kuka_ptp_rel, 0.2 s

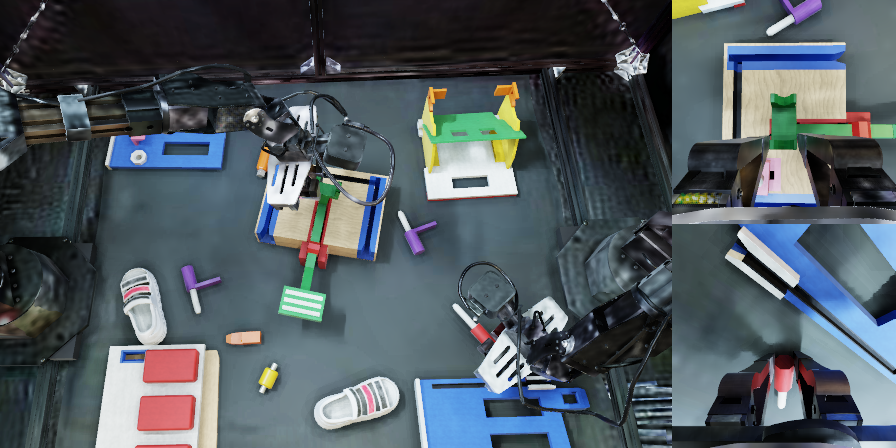R joints 38 -3 56 -33 39 116, -90 -248 17, 24 24 -94, -64 77 3, 16. L joints 22 16 7 -13 49 39, 141 10 108, -5 -35 -93, -98 20 -3, 19. Camera -231 -17 837, 39 0 -92, -3 -100 -1

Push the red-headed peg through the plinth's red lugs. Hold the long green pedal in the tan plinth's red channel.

R: GRIP(0.0)
L: PTP_REL {A1 0.04, A2 0.49, A3 -0.26, A4 -0.16, A5 0.34, A6 0.17}
L: GRIP(0.0)
